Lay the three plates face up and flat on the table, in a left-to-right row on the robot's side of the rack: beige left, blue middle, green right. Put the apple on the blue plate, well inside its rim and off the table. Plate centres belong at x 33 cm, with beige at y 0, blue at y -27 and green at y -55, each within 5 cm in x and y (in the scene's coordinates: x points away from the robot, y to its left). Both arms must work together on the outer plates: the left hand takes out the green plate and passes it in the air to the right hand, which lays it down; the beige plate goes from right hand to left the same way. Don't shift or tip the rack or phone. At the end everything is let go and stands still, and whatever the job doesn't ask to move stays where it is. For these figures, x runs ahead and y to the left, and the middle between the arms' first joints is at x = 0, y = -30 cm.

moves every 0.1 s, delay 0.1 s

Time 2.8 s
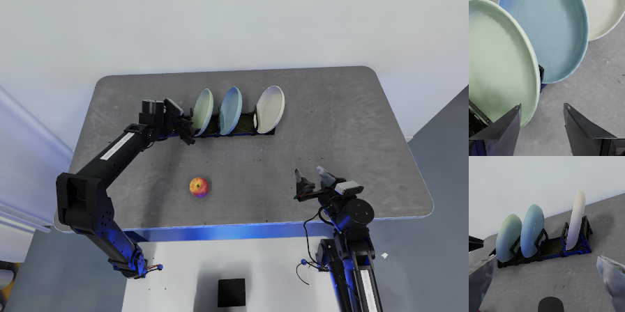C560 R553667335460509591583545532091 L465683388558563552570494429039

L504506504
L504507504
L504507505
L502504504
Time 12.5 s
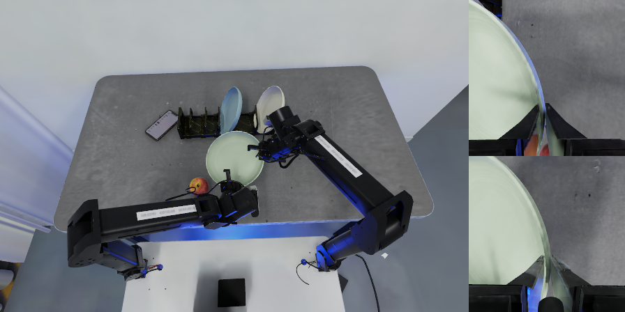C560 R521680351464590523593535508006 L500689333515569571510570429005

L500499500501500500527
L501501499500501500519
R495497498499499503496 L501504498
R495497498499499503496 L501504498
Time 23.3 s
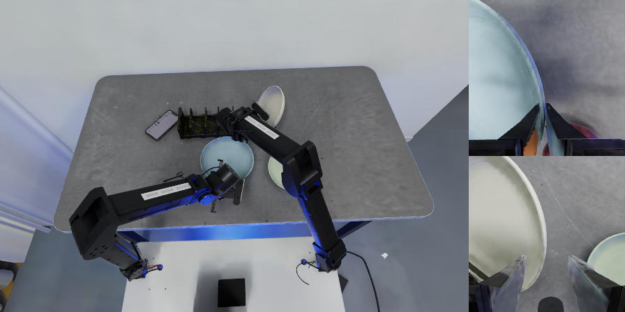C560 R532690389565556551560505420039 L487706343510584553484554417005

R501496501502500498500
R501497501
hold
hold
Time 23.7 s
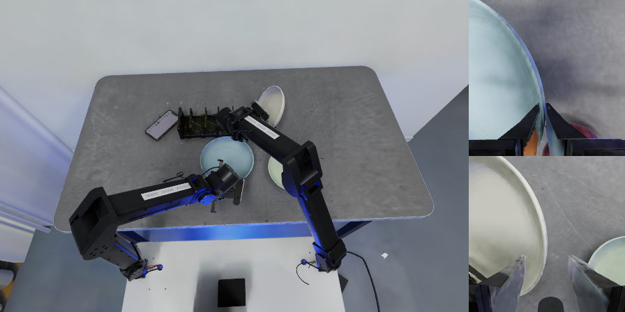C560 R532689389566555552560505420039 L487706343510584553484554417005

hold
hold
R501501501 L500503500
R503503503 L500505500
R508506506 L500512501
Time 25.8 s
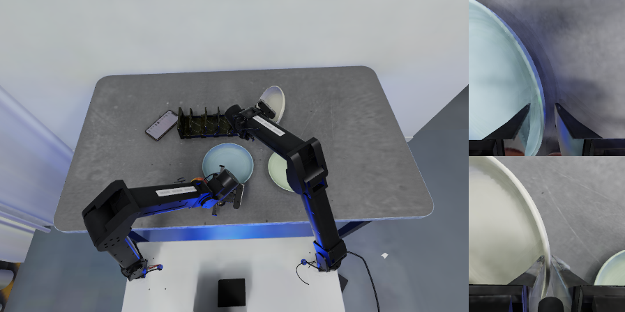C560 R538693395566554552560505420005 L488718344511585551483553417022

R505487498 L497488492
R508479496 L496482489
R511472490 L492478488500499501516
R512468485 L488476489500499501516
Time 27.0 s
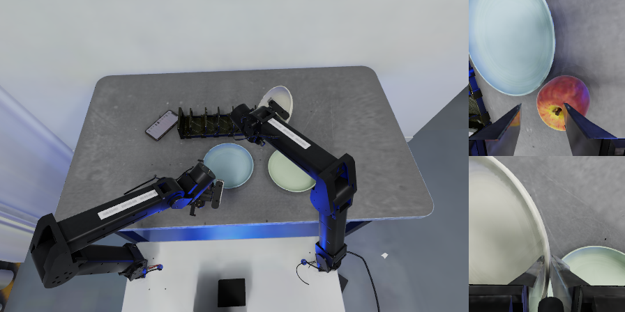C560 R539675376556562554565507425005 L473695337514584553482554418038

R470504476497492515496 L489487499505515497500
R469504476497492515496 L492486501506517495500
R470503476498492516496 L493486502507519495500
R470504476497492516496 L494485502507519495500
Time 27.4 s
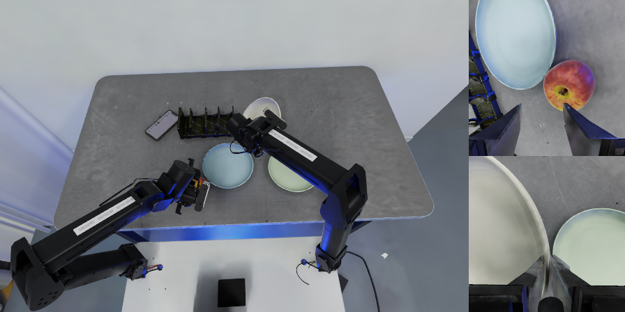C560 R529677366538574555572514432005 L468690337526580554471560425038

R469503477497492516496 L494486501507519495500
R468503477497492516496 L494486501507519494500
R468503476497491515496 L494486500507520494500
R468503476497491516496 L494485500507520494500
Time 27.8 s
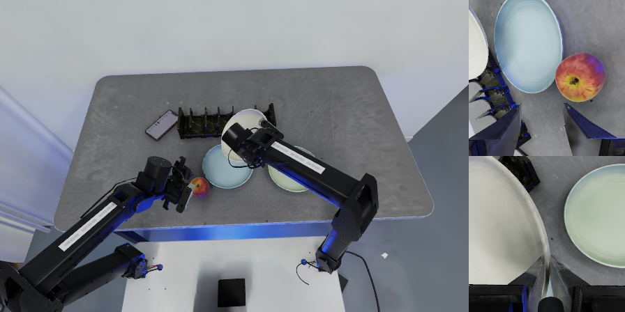C560 R519679356519582554575523439005 L464686338543573553461568437038

R479501486499495511496 L498490499505513497500
R481500488499496510496 L500493498504511497500
R481500487499496510496 L499494499504510497500
R478499485498495511496 L498494500503510497500
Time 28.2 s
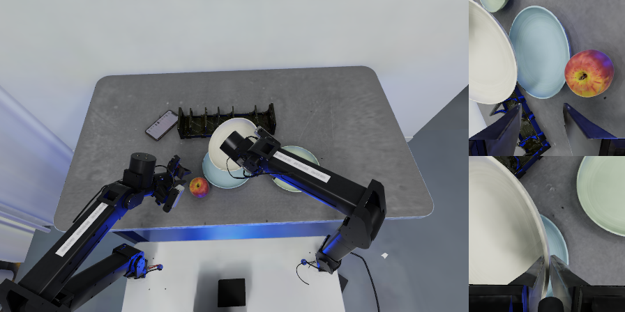C560 R512681349504586551577530444005 L463682338554568549455573449038

R485498492500497508496 L500496499502507498500
R488498494500498507496 L502499500501505499500
R489498494500498506496 L503499500501504499500
R487497493500497507496 L503499501501503499500
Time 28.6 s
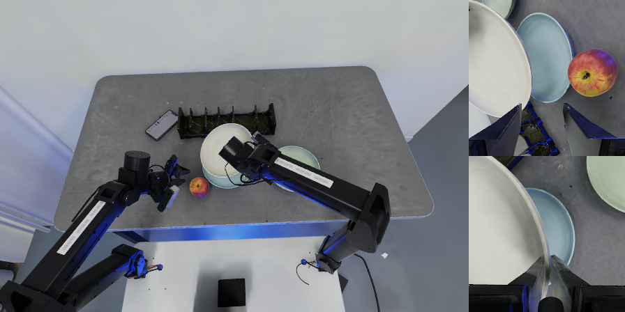C560 R508682345496587549577534446005 L463682338559566546453575454038

R489497494500498506496 L503499502502503499500
R490497496500498506496 L502499502501502499500
R492497497500499505496 L502499501
R491497497500498505496 L503501501
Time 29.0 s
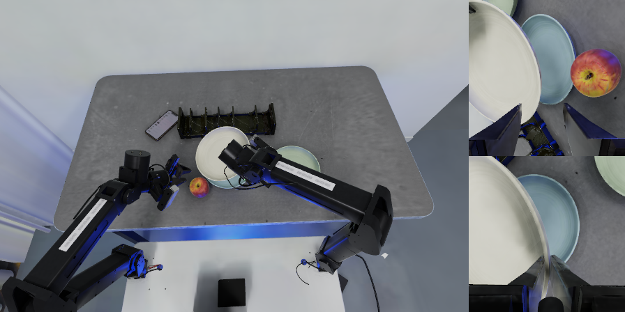C560 R505682342490587548577537448005 L463682339561565546452576456038

R490497496500498505496 L504502502501501499500
R491497497500498505496 L504502502
R494496499500499504496 L503501500
R496496500501500503496 L502500499
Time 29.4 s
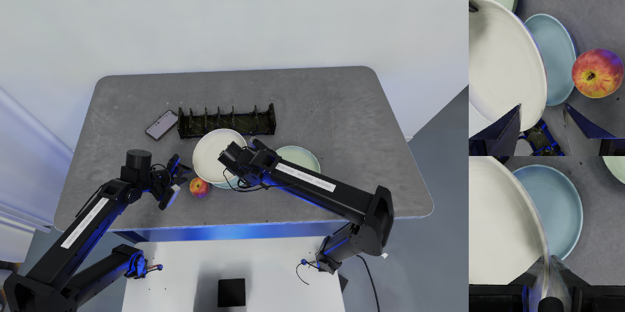C560 R503683340487588546577538449005 L464683340562564546452577457038

R496496501
R496496501
R497496502
R498496501
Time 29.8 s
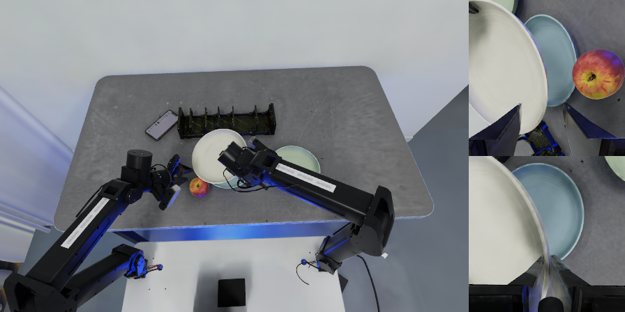C560 R503683340486587547577539449005 L464683339562564546452577457038

R498497501
hold
hold
hold
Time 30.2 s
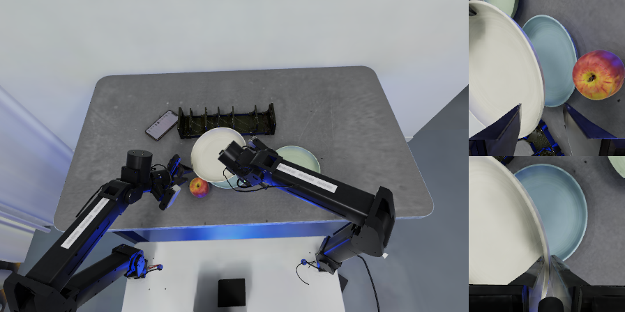C560 R502682341485587547576541449005 L465683339562564546452577457038

hold
L502502501
L503504503
L507508507
L510512510499500500500
L511514512
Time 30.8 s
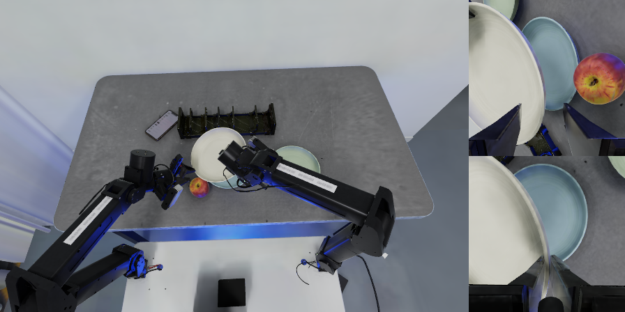C560 R502682341485587547576541449005 L467685340563564545452577457038

L511514513
L508511510
L505507508
L502503505500499500467
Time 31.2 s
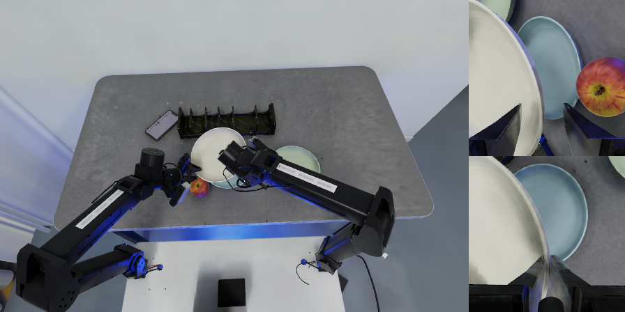C560 R502682341485587547576541449005 L470689344563564544452576456038

L500501503500499501467
L499500502500500501480
hold
hold
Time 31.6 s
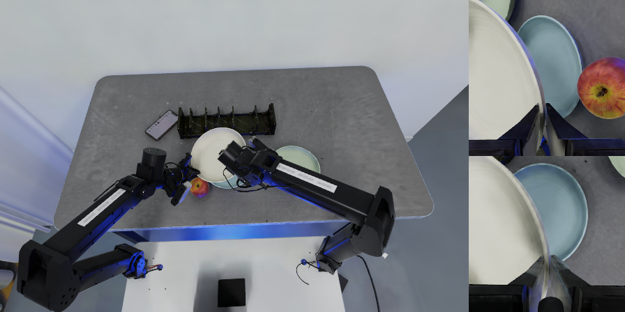C560 R502682341485587547576541449005 L471690344563564544452576456006

hold
hold
L500500501500500500490
hold
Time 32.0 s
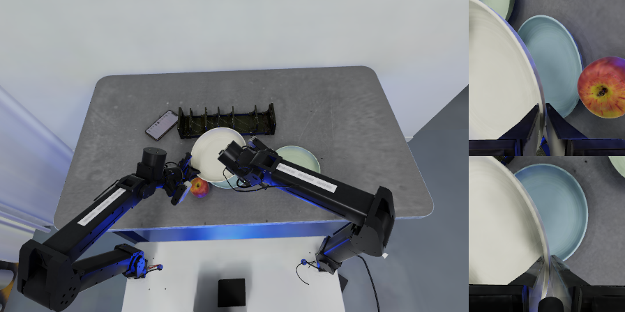C560 R502682341485587547576541449005 L471690345563565544452576456005

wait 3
R500500499500500500527
R500500499500500500527
R501501499500500500519
hold
hold
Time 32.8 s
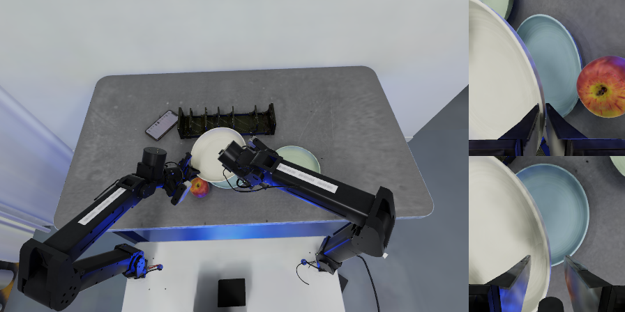C560 R502681341484586548576542450030 L471690345562565544452576456005

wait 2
R501499499
R501496498
R502491495 L497500499500499500496
R503486492 L493500499
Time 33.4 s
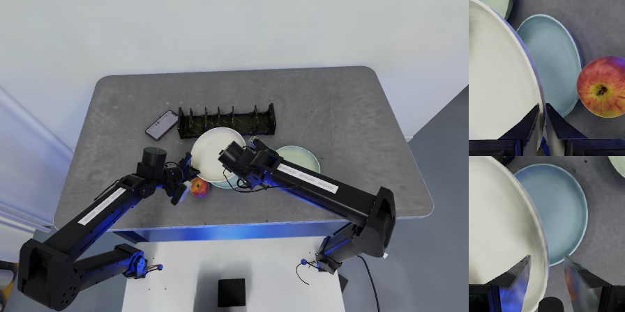C560 R502681340484587547576541449030 L471690345562565544452576456005

R502484490 L483502497499496502496
R502485490500499498500 L476505495497495503496
R497492491500498496540 L469506493496494504496
R494497493500497494540 L464507493496494505496
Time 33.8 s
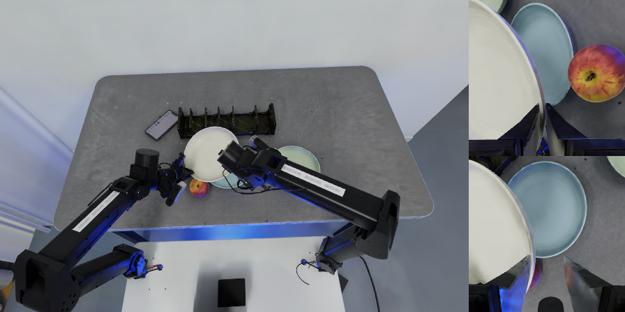C560 R502675337484587547576541450037 L464690344558566547453575453005

R488505495501496492540 L463506491495494504496
R485510497501495492528 L464507490495494504496
R483512498501494492516 L465507490495495504496
R482511498501494491505 L465507490495495504496
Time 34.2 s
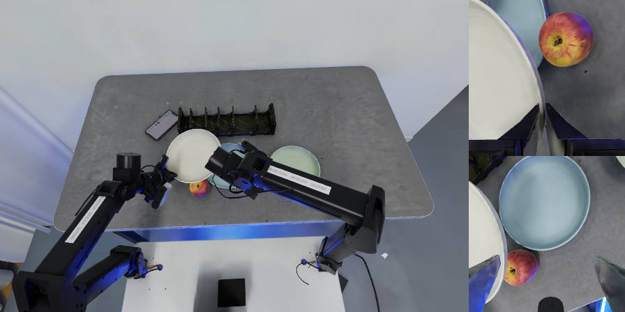C560 R497677334488588546582535455088 L449692342549571550455570444005

R482511498502493491500 L466509490496495503496
R483512498502493491500 L467510491497495503496
R483512498501493491500 L469514491496495503496
R482511498501493491500 L470517491496495503496
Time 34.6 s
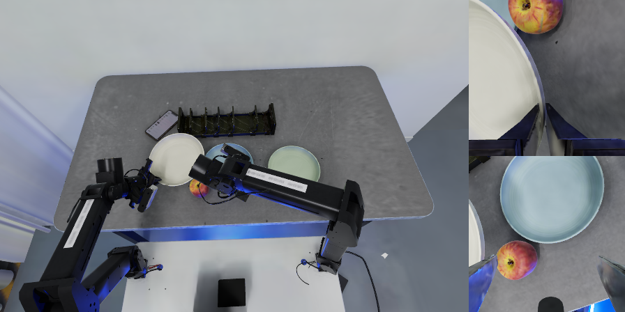C560 R489682333492588546589527462090 L435695340541576551457565437005

R483512498501493491500 L470518491496495502496
R483512498502494490500 L470518491496495502496
R483512498502494490500 L470518491496496502496
R483512498501493490500 L470518492496496503496
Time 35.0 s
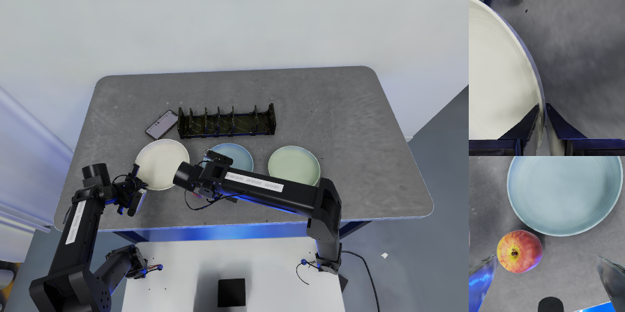C560 R481687332497588547594519470090 L423701337533580551461561431005

R484512498501493491500 L473520492496496502496
R484512498501493491500 L474521492497496502496
R483512497502493490500 L480523494498497502496
R485512498502494490500 L487523496
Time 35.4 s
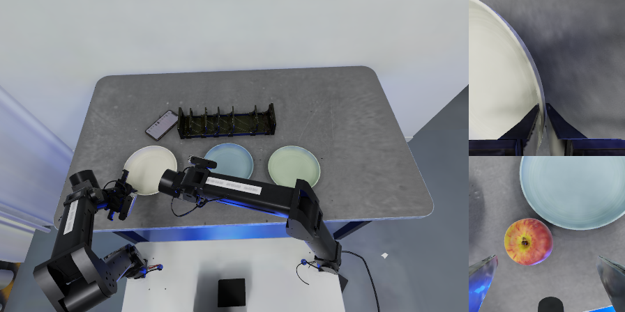C560 R473691330501588547597510478090 L412708335527583550464556426005

R492509499501496493500 L493516497499499501496
R495508501501496494500 L497513498
R494508502501496495500 L500513499
R494510502501497494500 L501514497
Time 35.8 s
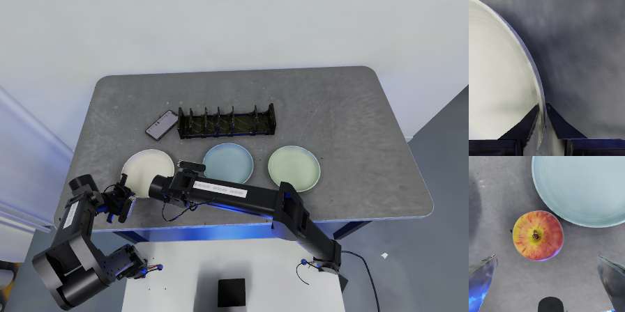C560 R469695330504587548599504484090 L409714334525583550464556425005

R497507501501498495500 L501508498
R501506502501499496500 L501505498
R501506503501499497500 L501504497
R500508504 L502505497
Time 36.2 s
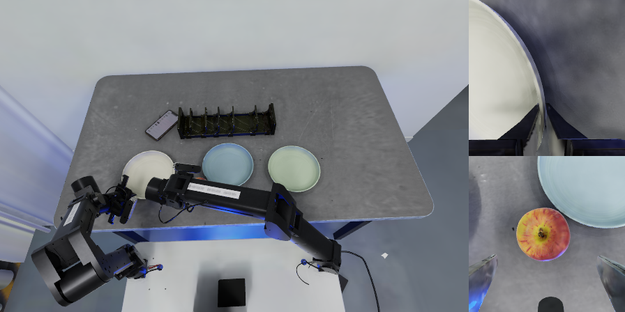C560 R467697330506587549599501486090 L409716335524583550464556426005

R500508505 L502504497
R501507505 L502503497498500499518
R502507505 L502503496498500499518
R502505504 L502503496498500499514
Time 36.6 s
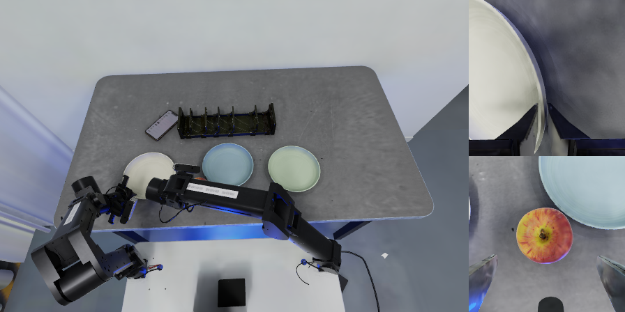C560 R467700331507587549599500486090 L409717335524583550464556426014

R502503503 L502503497
R502502502 L501502497
R502501502 L501502498
R502501502 L501501498
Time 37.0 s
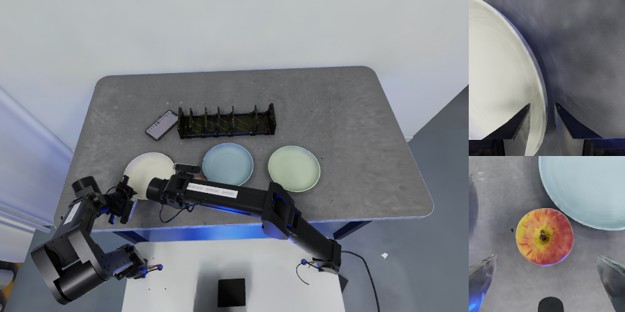C560 R467700331507587549599500486090 L409717334525583550464556425022

R502501502
R502501502
hold
hold
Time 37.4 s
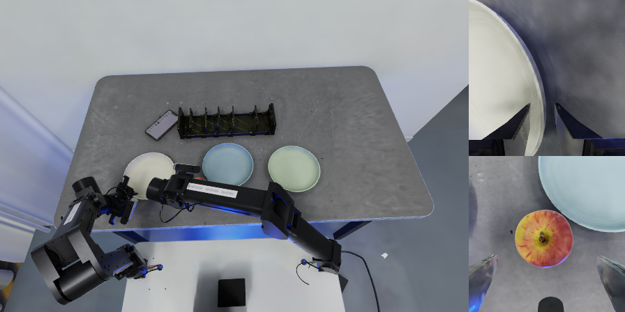C560 R467700332507587549599500487090 L409717334525583550464555425022

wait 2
R500503501 L499497499
R501505502 L498494497
R500511506 L495487494
R499516510 L494481491
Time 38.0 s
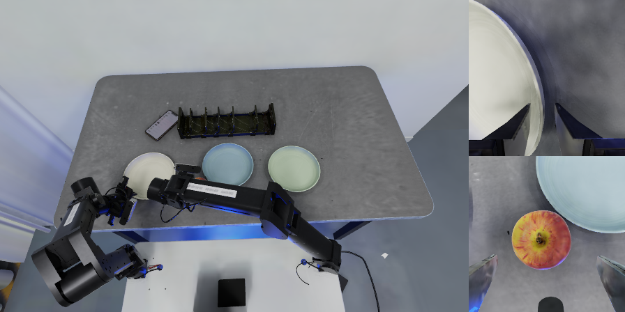C560 R467702332508587549599498487090 L408716333524584549464555425022

R499521513 L496473490501501499516
R499523513 L498470490500501499516
R498521512 L500470494500501499510
R497519511 L501473496
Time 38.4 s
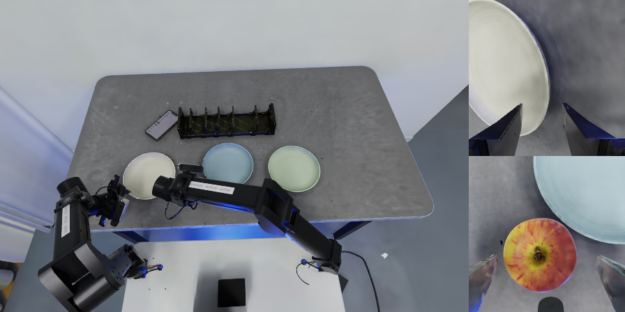C560 R468710337509587549599498486090 L406706330524583550464555425037

R497514508 L501480498
R497509505 L501487499
R497504502500499501460 L501494500
R498502500499499501460 L501496500
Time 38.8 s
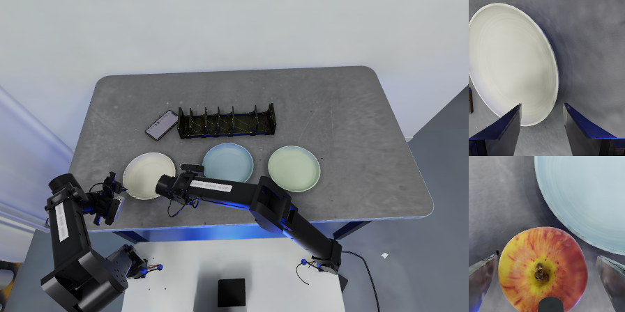C560 R468715340509586550599498486084 L406700329525583549464555425038

R498501500499499501460 L500497501
R499501500499500501460 L500498501
R499501499499500501460 L500498501
R499501499499500501460 L500498501
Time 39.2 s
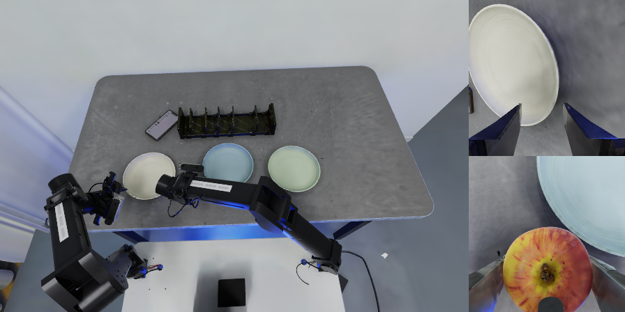C560 R468715340508586550599498487069 L406700329525583549464555425038

R499497499
R499494499
R499486499
R499480499
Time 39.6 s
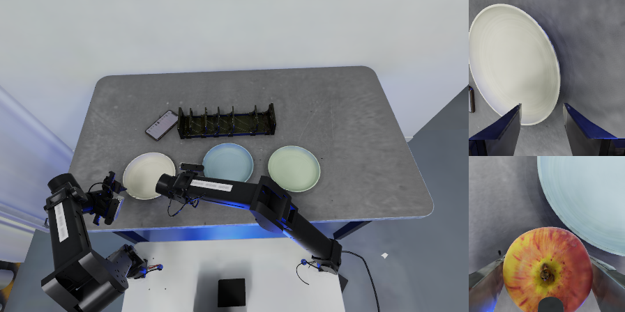C560 R467714340508587549599498487069 L406699329525583550464556425038

R500481500
R501484499
R501487499
R500487499
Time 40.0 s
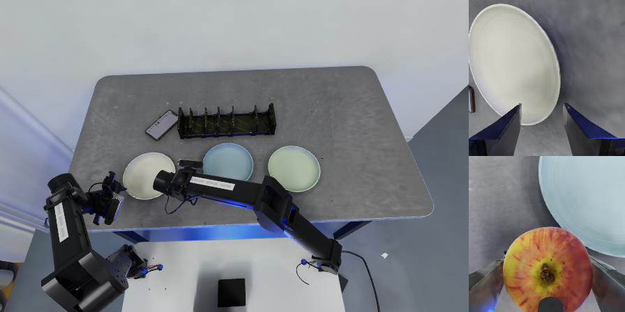C560 R467709340508587549599498487069 L406699329525583550464556425038

R499487500
R500488499
R500491499
R500492499
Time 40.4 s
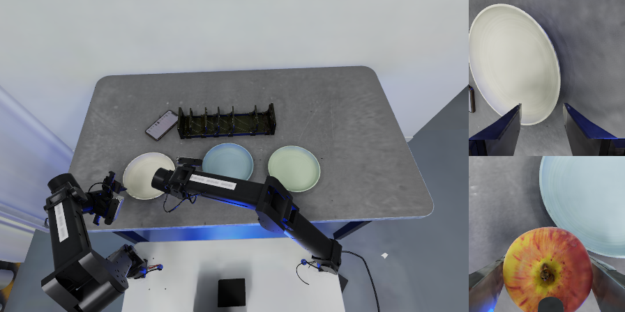C560 R467705340508587549599498487069 L406699329525583550464556425038

R499490499
R500492499
R500495499
R500496499
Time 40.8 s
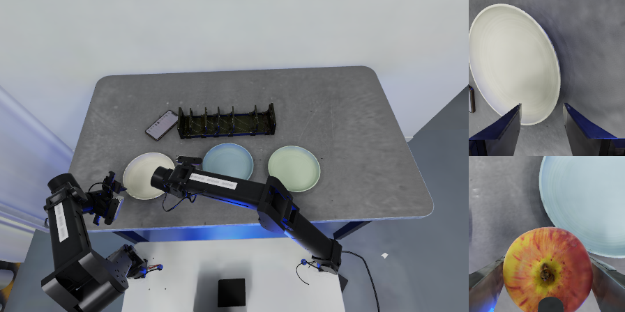C560 R467703340508587549599498487069 L406699329525583550464556425038

R499496499
R499496499
R499497499
R500498500
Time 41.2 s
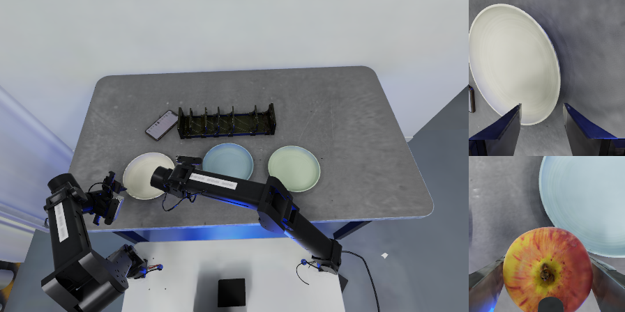C560 R467703340508587549599498487069 L406699329525583550464556425038

R500498500
hold
hold
hold
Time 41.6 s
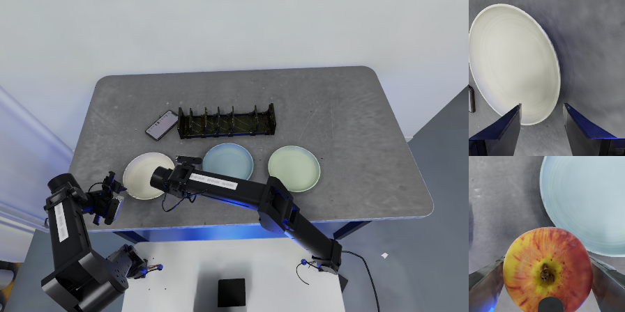C560 R467703340507587549599499487069 L406699329525583550464556425038

R503500503
R505500505
R511500512
R516500517
R521500521
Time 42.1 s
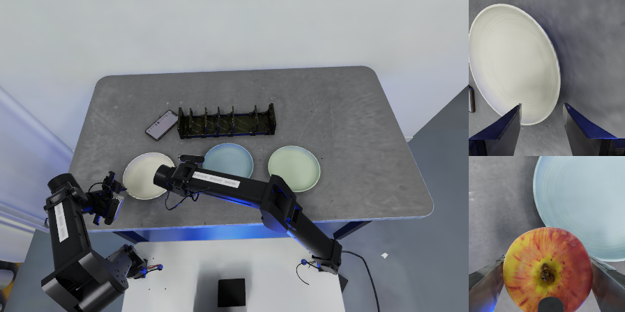C560 R470703342508587549599498487069 L406699329525583550464556425038

R523500523
R523501524
R522501524
R522503523
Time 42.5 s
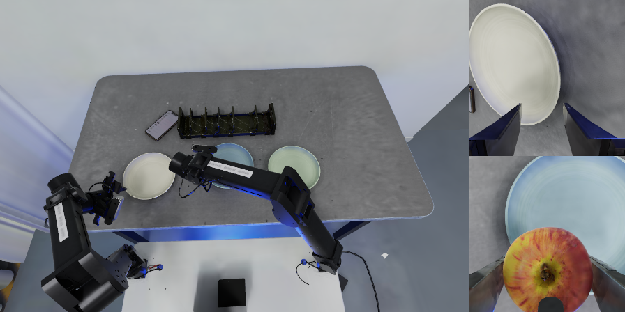C560 R480703351509587549599497486069 L406699329525583550464556425038

R521503522
R519508521
R517513519
R513519515
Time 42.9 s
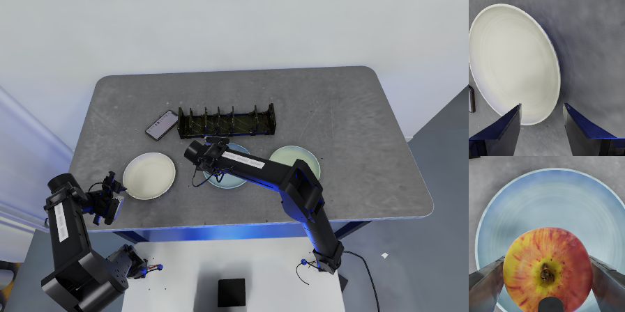C560 R489705359509587549599497486069 L406699329525583550464556425038

R509521513
R504519509
R502516508
R499512504
